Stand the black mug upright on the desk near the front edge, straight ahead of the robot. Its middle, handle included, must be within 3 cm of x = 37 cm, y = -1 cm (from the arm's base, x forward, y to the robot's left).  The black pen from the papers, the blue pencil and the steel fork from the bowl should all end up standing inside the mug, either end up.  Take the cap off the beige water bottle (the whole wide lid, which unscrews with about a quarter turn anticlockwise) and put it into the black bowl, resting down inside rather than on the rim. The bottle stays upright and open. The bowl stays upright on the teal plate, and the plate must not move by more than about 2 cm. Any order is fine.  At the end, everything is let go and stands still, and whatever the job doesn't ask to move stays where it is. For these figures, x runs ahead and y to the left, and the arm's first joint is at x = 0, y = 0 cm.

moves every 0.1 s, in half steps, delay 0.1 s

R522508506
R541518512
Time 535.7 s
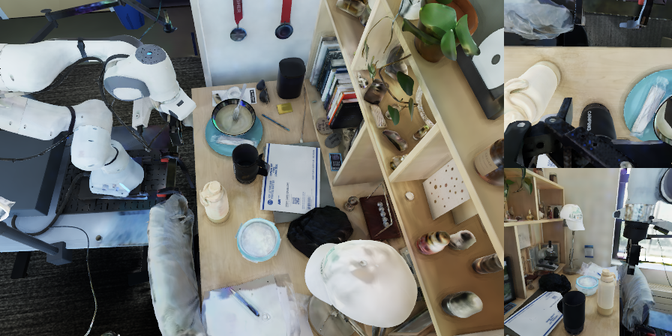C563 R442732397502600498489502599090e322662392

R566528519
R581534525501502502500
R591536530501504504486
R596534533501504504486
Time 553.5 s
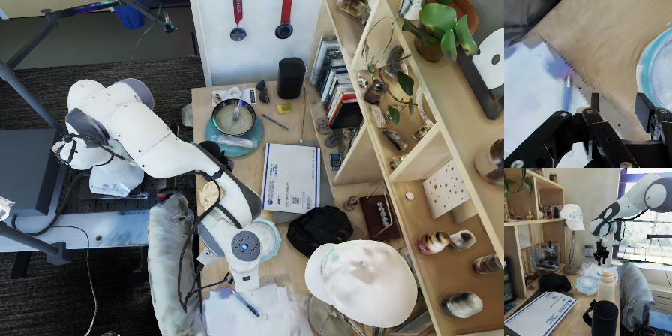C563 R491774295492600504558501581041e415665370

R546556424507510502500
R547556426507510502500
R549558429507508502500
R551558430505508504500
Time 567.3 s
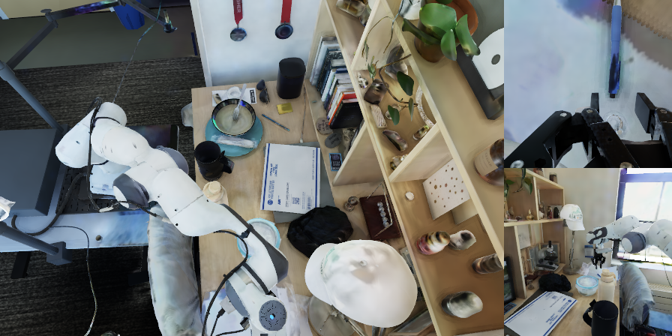C563 R503798266489599510572501569041e431707346

R511506512503504498500
R513504511
R513504511
R513504511
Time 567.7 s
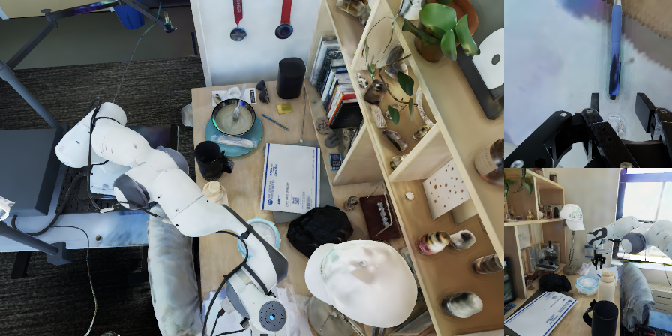C563 R503799266489599511572500569041e431708346

R509504508
R505504506
R502502503
hold
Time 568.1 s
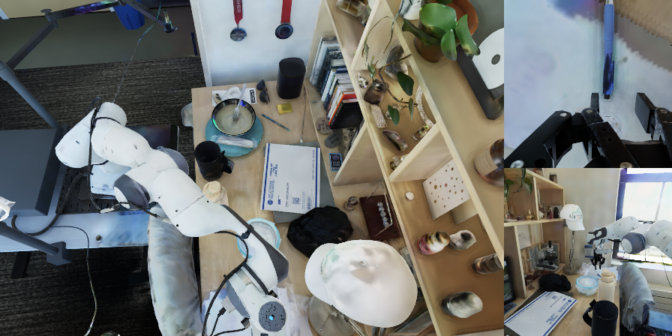C563 R504799267491599512573498568041e431708346

hold
hold
hold
R496500498
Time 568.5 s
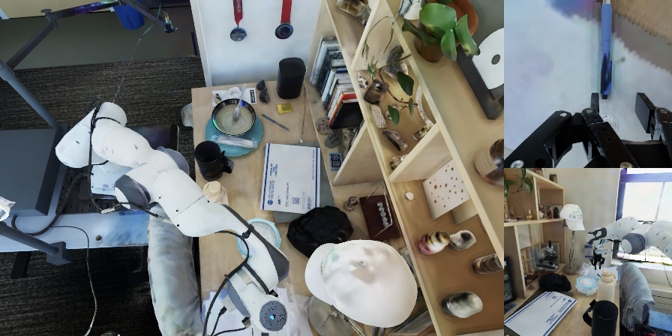C563 R505799267491599512573499568041e431709346

R496500498
hold
hold
hold
hold
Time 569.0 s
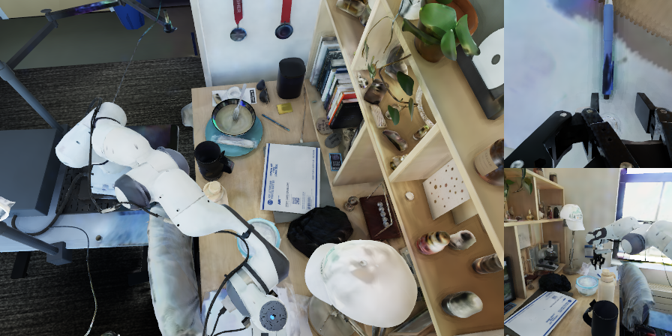C563 R504799267490599512573499568041e431709346

R495516504
R491532504
R489548505
R489560505
R492558503
R495552504
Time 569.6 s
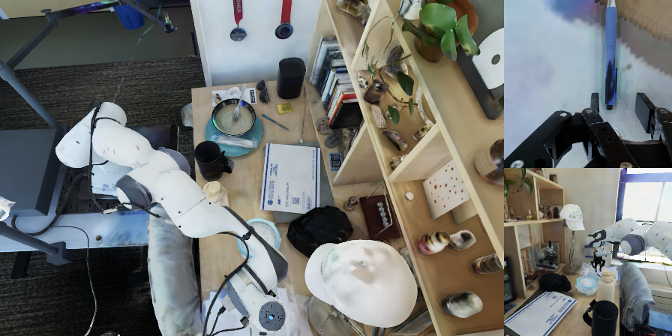C563 R503805268489599513574499567041e432710346

R497538502
R500526500
R500516500
R502512499
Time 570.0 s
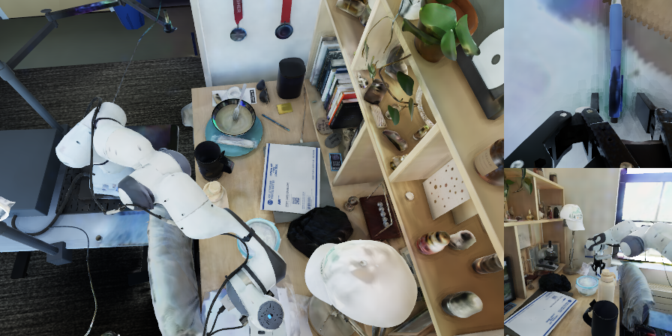C563 R502811269489599513574500567041e432712346

R502510499
R503508500
R503508500
R503508500
R503508500
R503508500
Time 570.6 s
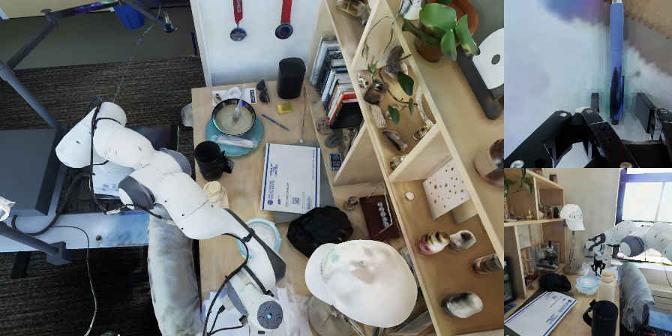C563 R502812269489599513574500567041e432712347

R501508502498498497460
R500506503499498498460
R497506502499498498462
R494508502500500500472
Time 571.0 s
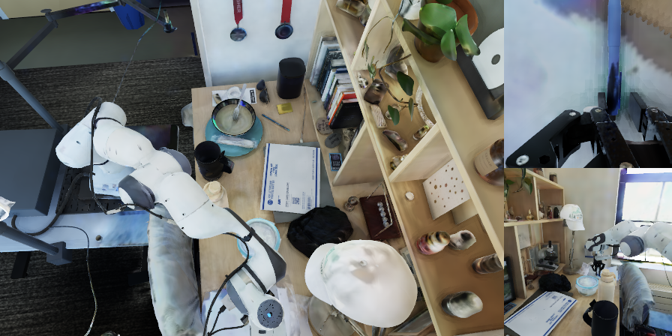C563 R503812269490599512574500567024e433711347

R490508500500500500481
R490506503501500502487
R490504503501500502487
R490504503501500502487
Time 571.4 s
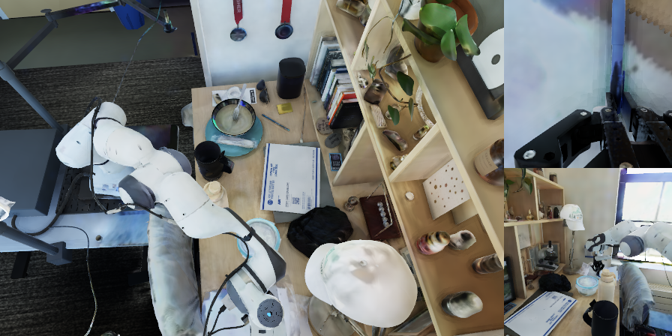C563 R503812269490599511574500567013e433711347

R490504503
R491504502
R492504503
R492504503
R492488503
R492472503
R492444503
R494418502
R495406504
R495404506
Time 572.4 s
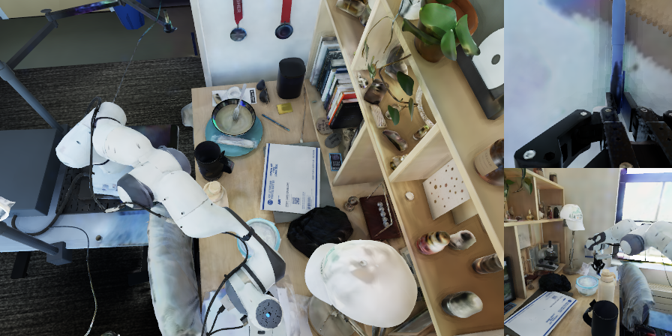C563 R503808268491599511574499567013e432709347

R494428509
R492452509
R492472509
R490482507
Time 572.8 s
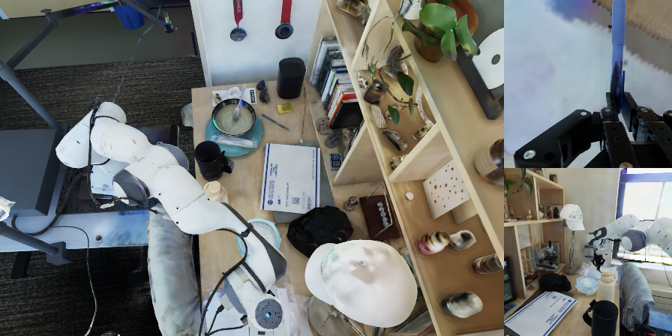C563 R503800268492599511575498566013e431705348

R490482507
R492480506
R495478504
R497482502
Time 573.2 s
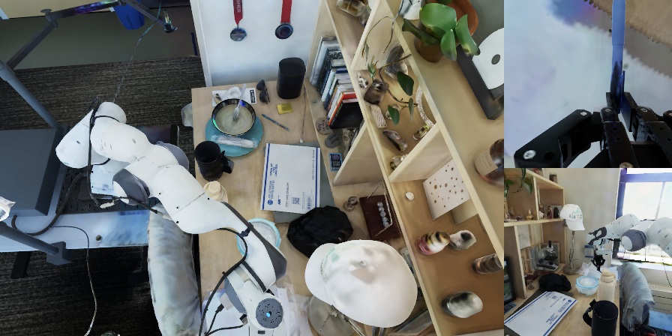C563 R503799269490599512574499567013e431704348

R497488500
R497496500
hold
R500506500
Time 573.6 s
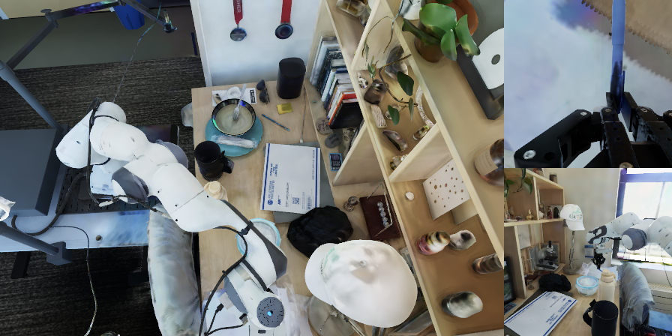C563 R502797269490599512574500567013e431703348

R500504500
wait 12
R499486516
R493472535
R484442566
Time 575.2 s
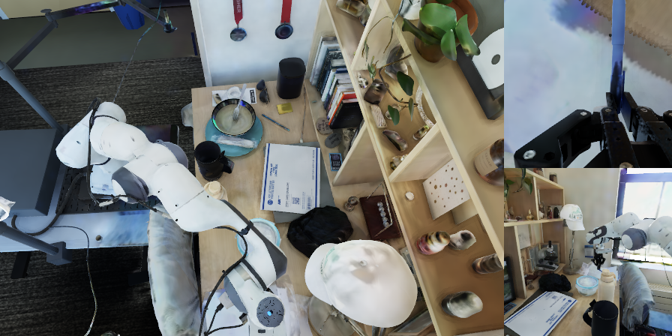C563 R502797270489599512574500567013e431701349

R473416592
R463394614
R455382628
R447380633
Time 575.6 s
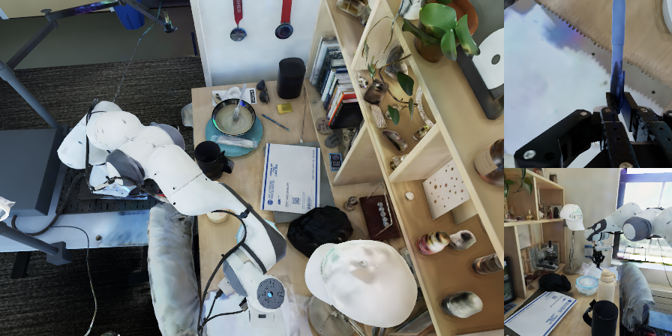C563 R501787280489599511573501569013e430689357

R444382633
R442384630
R442386627
R442386624
